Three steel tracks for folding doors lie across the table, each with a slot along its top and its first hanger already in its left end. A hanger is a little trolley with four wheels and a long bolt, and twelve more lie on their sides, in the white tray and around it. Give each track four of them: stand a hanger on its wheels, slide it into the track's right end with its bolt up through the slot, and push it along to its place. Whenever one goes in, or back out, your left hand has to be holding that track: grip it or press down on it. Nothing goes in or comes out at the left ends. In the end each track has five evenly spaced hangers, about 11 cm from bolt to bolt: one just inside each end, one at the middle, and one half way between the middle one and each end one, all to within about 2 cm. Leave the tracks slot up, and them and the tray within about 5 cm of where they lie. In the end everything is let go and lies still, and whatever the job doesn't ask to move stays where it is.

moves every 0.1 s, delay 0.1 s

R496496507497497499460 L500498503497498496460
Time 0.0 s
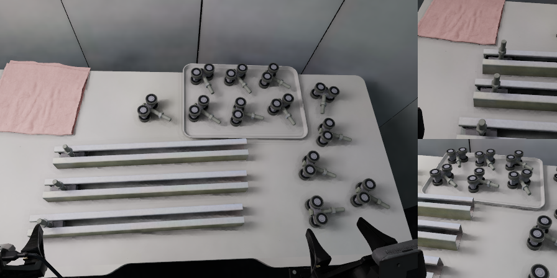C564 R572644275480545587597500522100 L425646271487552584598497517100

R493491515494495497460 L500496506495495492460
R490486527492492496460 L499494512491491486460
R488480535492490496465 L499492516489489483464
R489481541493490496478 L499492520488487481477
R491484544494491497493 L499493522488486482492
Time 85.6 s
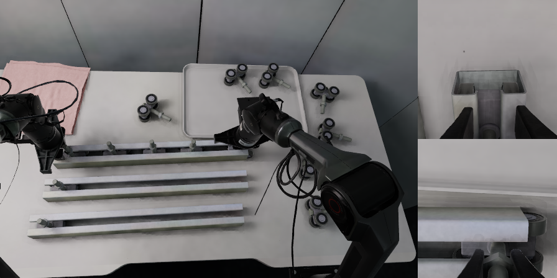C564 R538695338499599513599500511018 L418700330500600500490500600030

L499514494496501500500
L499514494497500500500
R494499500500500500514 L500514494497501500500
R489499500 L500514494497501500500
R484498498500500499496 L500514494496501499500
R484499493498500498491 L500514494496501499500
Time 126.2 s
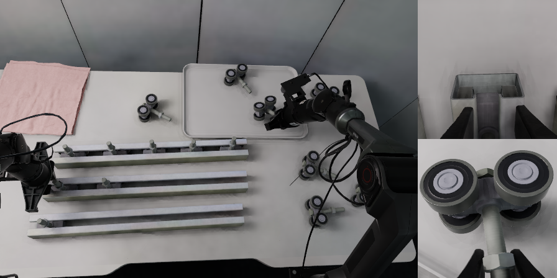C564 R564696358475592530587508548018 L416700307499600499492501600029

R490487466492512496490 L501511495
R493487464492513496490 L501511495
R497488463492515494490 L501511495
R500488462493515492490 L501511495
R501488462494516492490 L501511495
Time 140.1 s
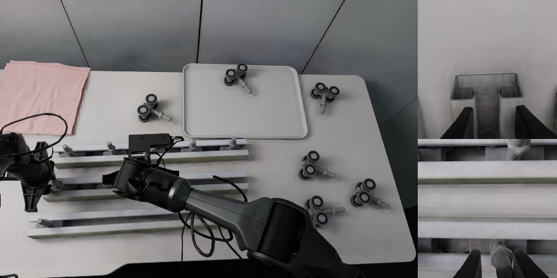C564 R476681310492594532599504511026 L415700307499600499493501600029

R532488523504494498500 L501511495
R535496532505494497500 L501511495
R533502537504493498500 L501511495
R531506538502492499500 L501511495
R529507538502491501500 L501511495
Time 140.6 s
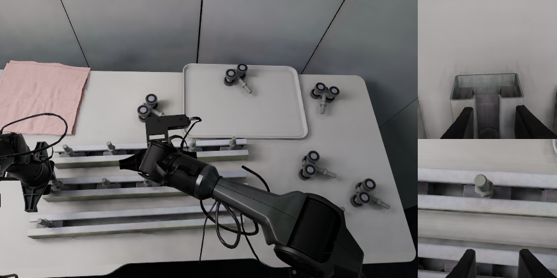C564 R486677322489592538598504519029 L415700307499600499493501600029

R529508537502491501500 L501511495
R529508535502492502500 L501511495
R530507533503493501500 L501511495
R532506532503493501500 L501511495
R533505531504494501500 L501511495
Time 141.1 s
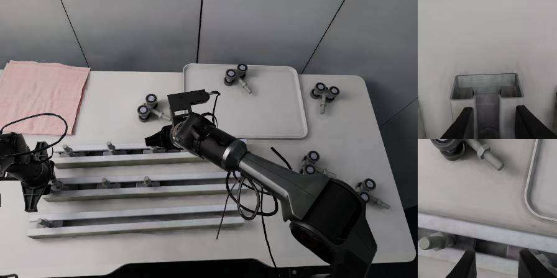C564 R496678338481589540595507530029 L415700307499600499493501600029

R534505530505494501500 L501511495
R534504529505495501500 L501511495
R535503528506495501500 L501511495
R536503527506496500500 L501511495
R538502525507497499500 L501511495
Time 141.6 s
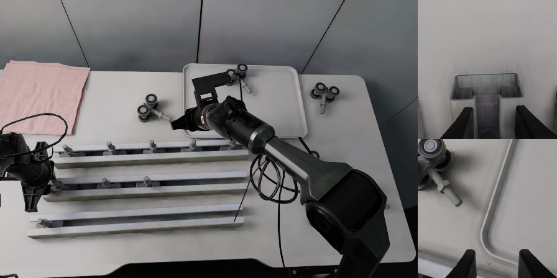C564 R508678352475585547593507537029 L415700307499600499493501600029

R539502524507497499500 L501511495
R539503523507497499500 L501511495
R539504523506497499500 L501511495
R536510524503496500500 L501511495
R533515526501494501500 L501511495
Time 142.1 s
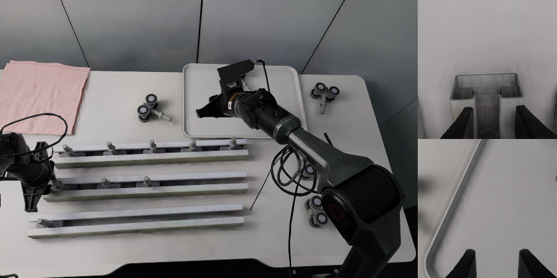C564 R523677364473580554591502542029 L415700307499600499493501600029

R531520528500493502500 L501511495
R529521529500492503500 L501511495
R529518530503493503500 L501511495
R529514530505494504500 L501511495
R520511519503496502500 L501511495
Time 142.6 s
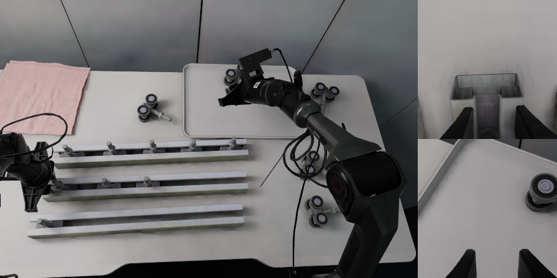C564 R533682377463576554585505552029 L415700307499600499493501600029

R519509517504497502500 L501511495
R519508516504498502500 L501511495
R520509516504498501500 L501511495
R517508511 L501511495
R514508508501500501500 L501511495
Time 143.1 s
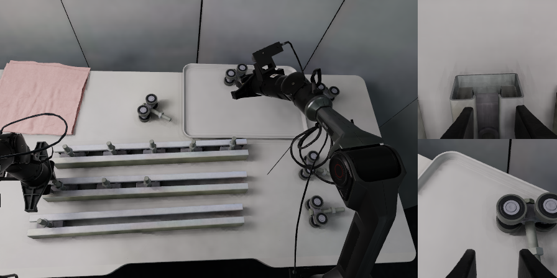C564 R540683385459571558584503555029 L415700307499600499493501600029

R512508506501500501500 L501511495
R512508505501500501500 L501511495
R511508504 L501511495
R511508504500500501500 L501511495
R510507504500500501500 L501511495
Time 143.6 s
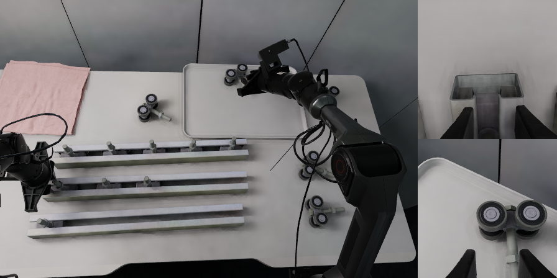C564 R543683388459568560583501555029 L415700307499600499493501600029

R509508503 L501511495
R508508501500500501500 L501511495
R507508500 L501511495
R505508498 L501511495
R504509497 L501511495
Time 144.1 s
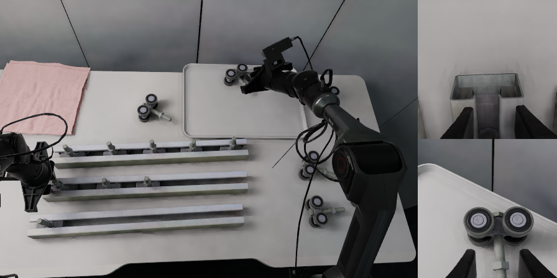C564 R545682391458566562583500556029 L415700307499600499493501600029

R503509497 L501511495
R504509496 L501511495
R503509496 L501511495
R503508497 L501511495
R501507496 L501511495
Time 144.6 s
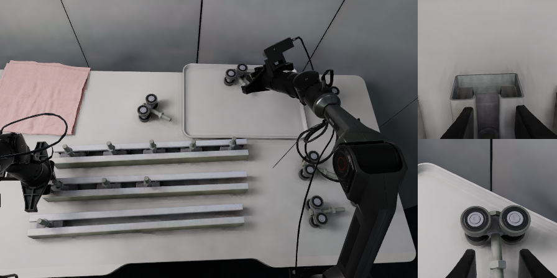C564 R546683391458566562583500555029 L415700307499600499493501600029

R500506497 L501511495
R499503498 L501511495
L501511495
L501511495
L501511495
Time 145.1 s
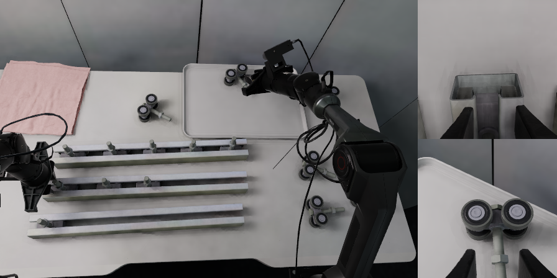C564 R546684390458567561583502555029 L415700307499600499493501600029

R499509503 L501511495
R499518506 L501511495
R497529510500499500500 L501511495
R497534515 L501511495
R497533518 L501511495
R496531518 L501511495
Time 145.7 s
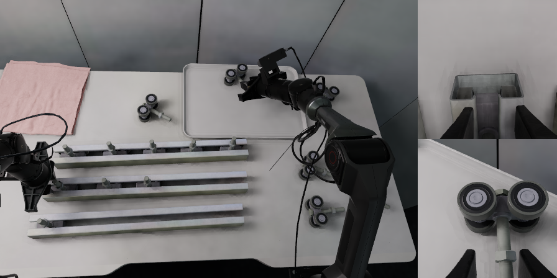C564 R544698392456568558582504557029 L415700307499600499493501600029

R496523516 L501511495
R495517513 L501511495
R496507510502500499470 L501511495
R497500507502500499470 L501511495
R497495505502500500483 L501511495
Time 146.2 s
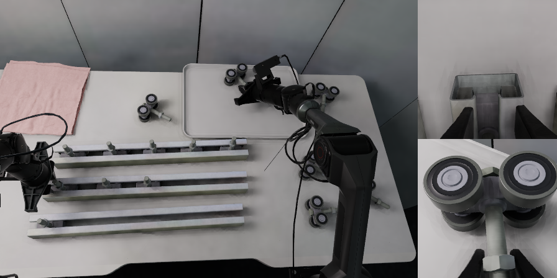C564 R544707395457568559583504556017 L415700307499600499493501600029

R497495504502500499483 L501511495
R497495504502500499483 L501511495
R497487504 L501511495
R497479504 L501511495
R494470495499500500490 L501511495
R491462486496500500490 L501511495
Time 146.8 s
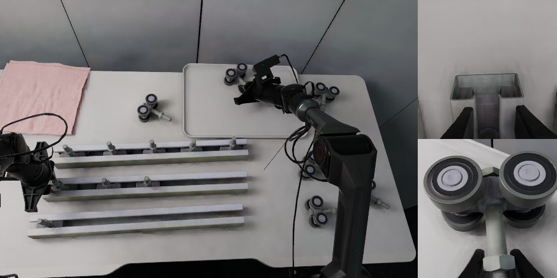C564 R544706395458570558583504555017 L415700307499600499493501600029

R489459475493501500490 L501511495
R488457469492502500490 L501511495
R492458466491504498490 L501511495
R496462465491507496490 L501511495
R504463466492510495490 L501511495
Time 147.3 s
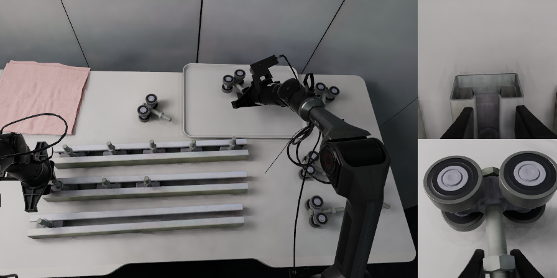C564 R541697380463581545584510553017 L415700307499600499493501600029

R509464466494512494490 L501511495
R514464468496513493490 L501511495
R517463470498514492490 L501511495
R514468470498513494490 L501511495
R509473468496512497490 L501511495
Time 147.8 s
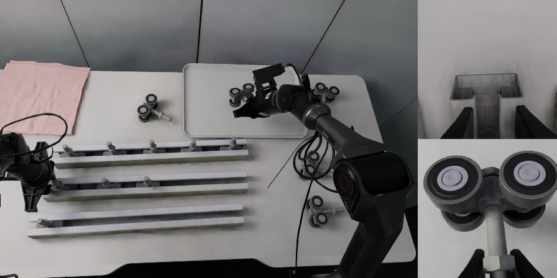C564 R547689363481590538593504537017 L415700307499600499493501600029

R503479465494510500490 L501511495
R499483463493509501490 L501511495
R498485462493509501490 L501511495
R499486462493509500490 L501511495
R500486462493509500490 L501511495
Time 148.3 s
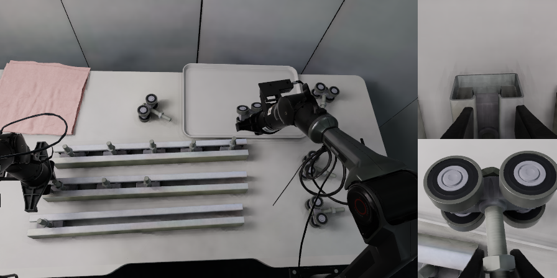C564 R548687345487596525597507523017 L415700307499600499493501600029

R502487461493508500490 L501511495
R504487461493508499490 L501511495
R505488460493509498490 L501511495
R506489460493509497490 L501511495
R508490460493509497490 L501511495
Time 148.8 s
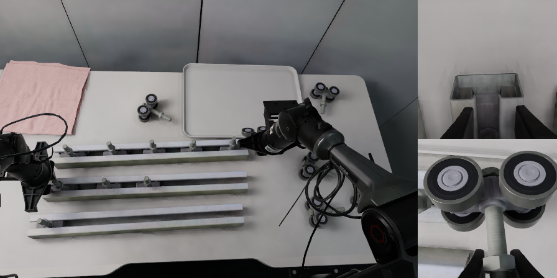C564 R550685327493599511599506511017 L415700307499600499493501600029

R509491460493509497490 L501511495
R510491460493509496490 L501511495
R510498462492510496490 L501511495
R510505464491510497490 L501511495
R507516467490510499490 L501511495
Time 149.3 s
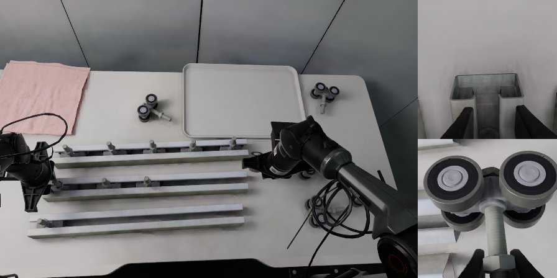C564 R554685310500600498600500498017 L415700307499600499493501600029

R505522468489510500490 L501511495
R502523476492508501490 L501511495
R500524485495507501490 L501511495
R500519495499505501490 L501511495
R500514500501503501490 L501511495
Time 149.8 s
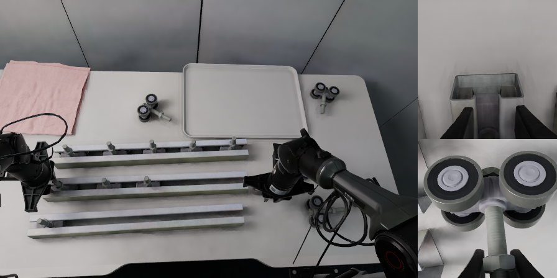C564 R555694300500599486599499489017 L415700307499600499493501600029

R501504506504502501523 L501511495
R502497509506502500523 L501511495
R504493514510502499517 L501511495
R505491517512502498500 L501511495
R505492518513501497500 L501511495
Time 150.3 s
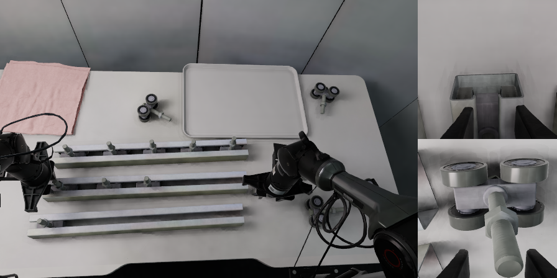C564 R556694304499600495599500487039 L415700307499600499493501600029

R505494512510500498500 L501511495
R504496509508500498500 L501511495
R503497507507500498500 L501511495
R503498507507500498500 L501511495
R503498508507500498500 L501511495
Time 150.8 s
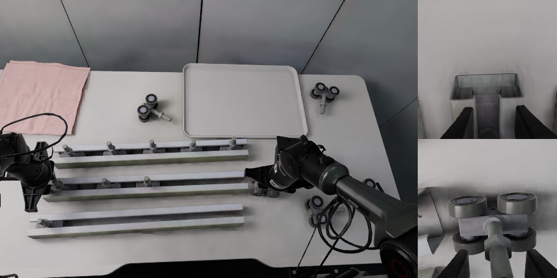C564 R556692309501600507599500487039 L415700307499600499493501600029

R503498508507500499500 L501511495
R503498506507500499500 L501511495
R503499503505500499500 L501511495
R502499500 L501511495
R502500499 L501511495
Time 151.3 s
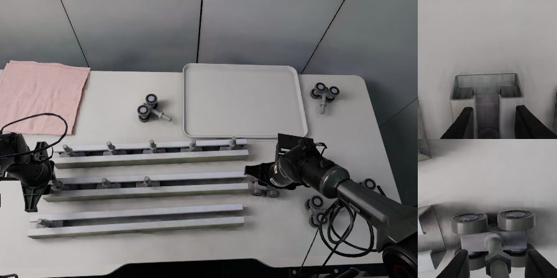C564 R557692312502599514599500487039 L415700307499600499493501600029

R502500498 L501511495
R502500498 L501511495
L501511495
L501511495
L501511495
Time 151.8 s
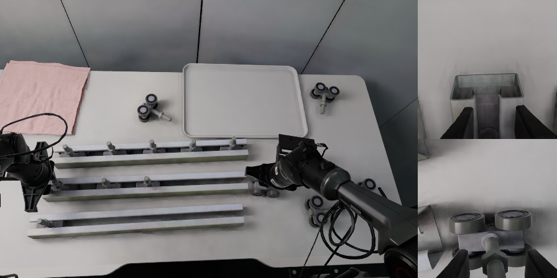C564 R557692312502599514599499487039 L415700307499600499493501600029

L501511495
L501511495
R499507500499498500491 L501511495
R497513500499497500491 L501511495
R497517499499495500495 L501511495
R497519498499495500500 L501511495
R498515498499495499500 L501511495
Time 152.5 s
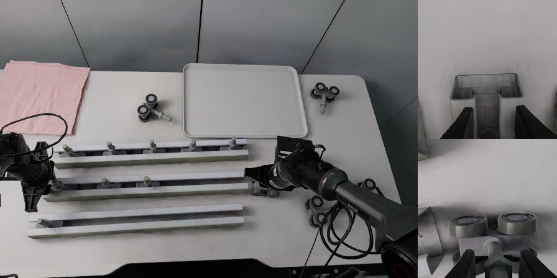C564 R556695312501599515599500489030 L415700307499600499493501600029

R499510499499497499469 L501511495
R500506499499498499469 L501511495
R500504499499499499483 L501511495
R500504499499499500483 L501511495
R500504499499499500483 L501511495
R500500500499501500490 L501511495
R499495501499504500490 L501511495
R499493503499510500490 L501511495
R498490505499515501490 L501511495
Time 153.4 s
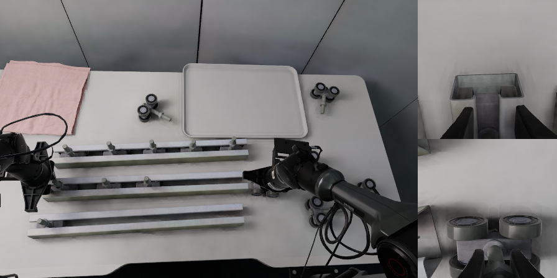C564 R556696312502599515599500489018 L415700307499600499493501600029

R498490506500513501490 L501511495
R498491507501508501490 L501511495
R498493506501504501490 L501511495
R498493506 L501511495
R498493506 L501511495
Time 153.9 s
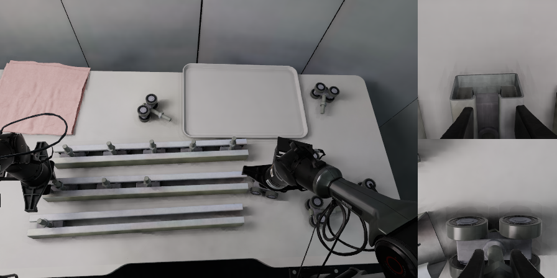C564 R556696312503599513598500478018 L415700307499600499493501600029

R498493506 L501511495
R498495505 L501511495
R499496502 L501511495
R500498501 L501511495
L501511495
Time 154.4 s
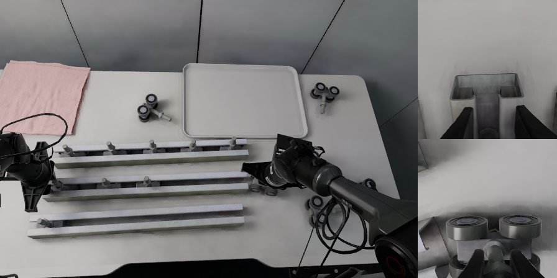C564 R555694313503599514598500478018 L415700307499600499493501600029

L501511495
L501511495
R498500500501503500508 L501511495
R496502500502505499500 L501511495
R494503500502505499500 L501511495
R493503500501503499500 L501511495
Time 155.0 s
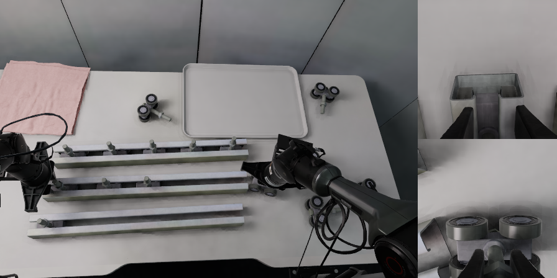C564 R554694313504599515596501473018 L415700307499600499493501600029

R494504500 L501511495
R493503500 L501511495
R494503500500491498500 L501511495
R495502500500482498500 L501511495
R495502501500479498500 L501511495
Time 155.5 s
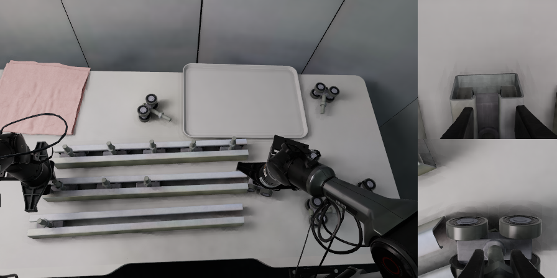C564 R552695313504599515597500477018 L415700307499600499493501600029

R495502502501480498500 L501511495
R493502502500484499500 L501511495
R492502501500487499500 L501511495
R492502501499490499500 L501511495
R490503501499492500500 L501511495
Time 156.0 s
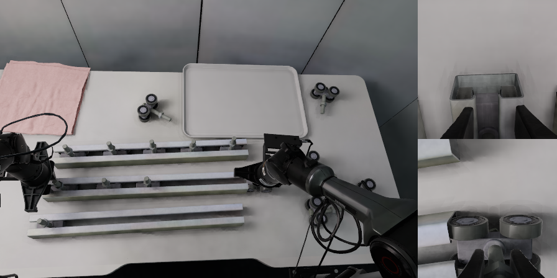C564 R551694314502599517600498498018 L415700307499600499493501600029

R489502501500493500500 L501511495
R488502501500493500500 L501511495
R490501501500495500500 L501511495
R490501502500495500500 L501511495
R491502502500496500500 L501511495
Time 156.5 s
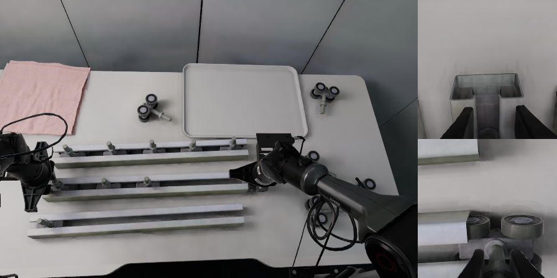C564 R547695315501599516600498504018 L415700307499600499493501600029

R491502503500496500500 L501511495
R490502502500497500500 L501511495
R489502501 L501511495
R490501501 L501511495
R491501500 L501511495
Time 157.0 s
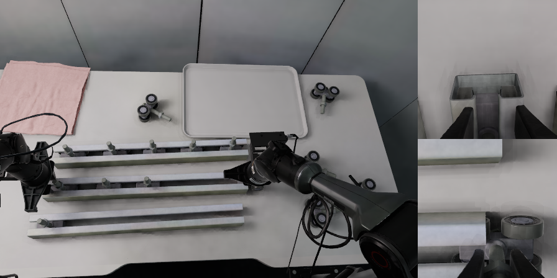C564 R543695315500599516600498508018 L415700307499600499493501600029

R490502500 L501511495
R491502500 L501511495
R492502500 L501511495
R492502500 L501511495497499499500
R492502500 L501511495
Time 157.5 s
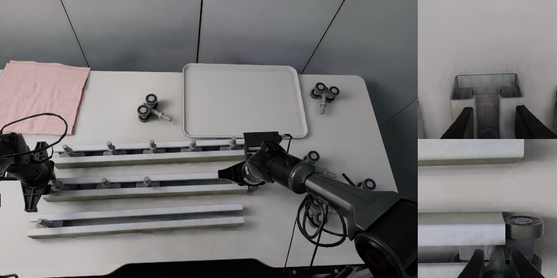C564 R540695315500599516600499507018 L415700307499600499493501600029

R491502500 L501511495
R491502500 L501511495
R493502500 L501511495
R496501501 L501511495
R498501502 L501511495
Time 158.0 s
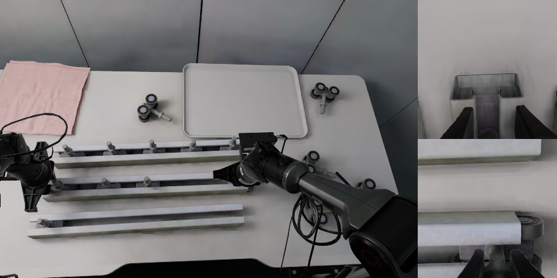C564 R538695314500599516600499507018 L415700307499600499493501600029

R499501502 L501511495
L501511495
L501511495
L501511495
L501511495
L501511495
L501511495
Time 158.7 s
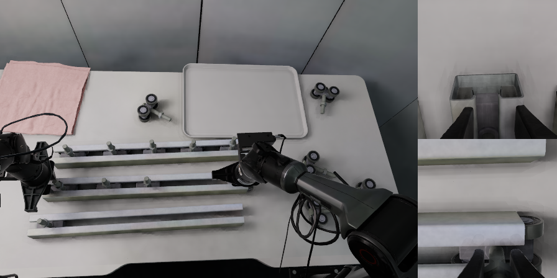C564 R537695314501599516600498508018 L415700307499600499493501600029

L501511495
L501511495
R493500500500500500514 L501511495
R487499500 L501511495
R476500497499501500496 L501511495
R470504493498501499491 L501511495
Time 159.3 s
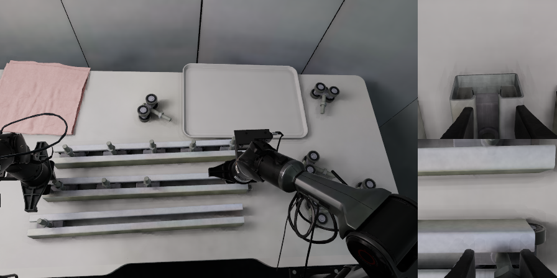C564 R533693316499598519600499508026 L415700307499600499493501600029

R464505491497501499500 L501511495
R462505489497501498500 L501511495
R464506489496501498500 L501511495
R466506489496501498500 L501511495
R472506490496501498500 L501511495
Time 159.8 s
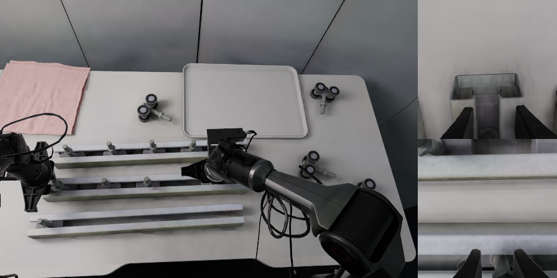C564 R515693316498598520600500509022 L415700307499600499493501600029

R477506490496502498500 L501511495
R482506490497502498500 L501511495
R486507490497502498500 L501511495
R490507491497502498500 L501511495
R493507492497501498500 L501511495
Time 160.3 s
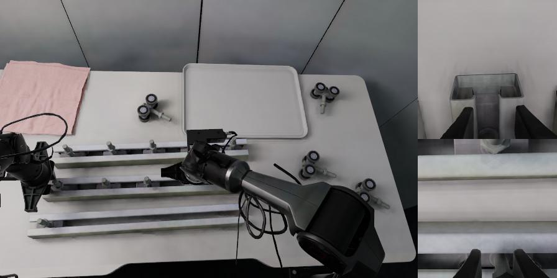C564 R506692315498598520600500508022 L415700307499600499493501600029

R497501490496501498500 L501511495
R500495489496501498500 L501511495
R503482486497501498500 L501511495
R505471483497501498500 L501511495
R513468490498502499508 L501511495
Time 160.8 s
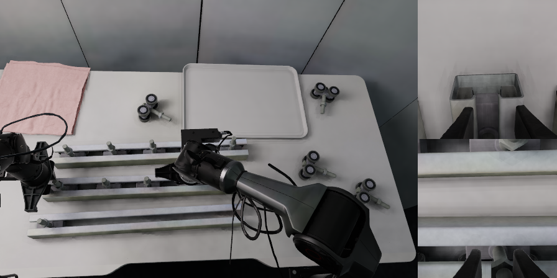C564 R504687313499598519600499508022 L415700307499600499493501600029

R521471497499503499508 L501511495
R531481506500504499500 L501511495
R540488513501505498500 L501511495
R543496519501504497500 L501511495
R543500523502504497500 L501511495
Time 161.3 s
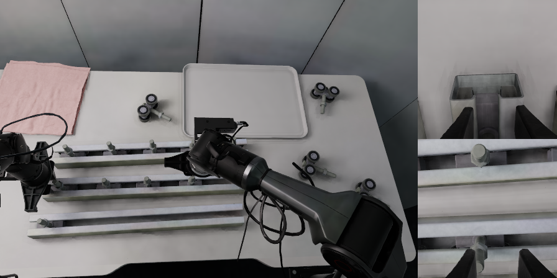C564 R513677317498597523600501503029 L415700307499600499493501600029

R540503526502503498500 L501511495
R538505527502503499500 L501511495
R537505527502503499500 L501511495
R538506526502503499500 L501511495
R539505524502503499500 L501511495
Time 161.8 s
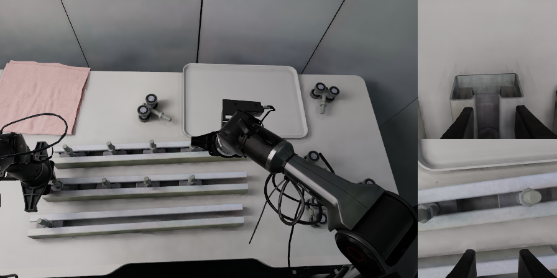C564 R526676330499596528600502497029 L415700307499600499493501600029

R539505523502503499500 L501511495
R540505522502503499500 L501511495
R541505520502503499500 L501511495
R542505518502503498500 L501511495
R543505517502503498500 L501511495
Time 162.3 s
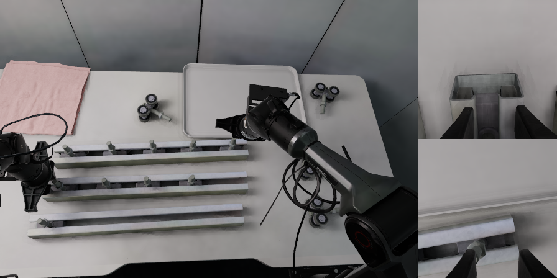C564 R541676342500594533600503491029 L415700307499600499493501600029

R543505515502503498500 L501511495
R544505514502502498500 L501511495
R544505512502502498500 L501511495
R544504511503503498500 L501511495
R545504509502503497500 L501511495
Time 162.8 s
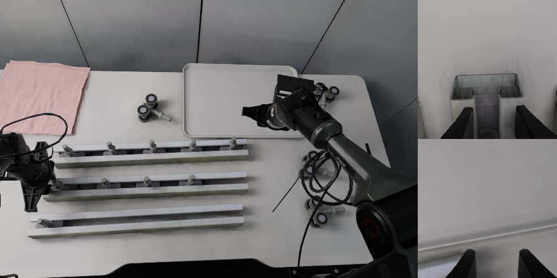C564 R557677350503592539599502486029 L415700307499600499493501600029

R545504508502503497500 L501511495
R544506510502503497500 L501511495497500500500
R542508513502503498500 L501511495
R540511517502503498500 L501511495
R537514521502503499500 L502511495497499499500
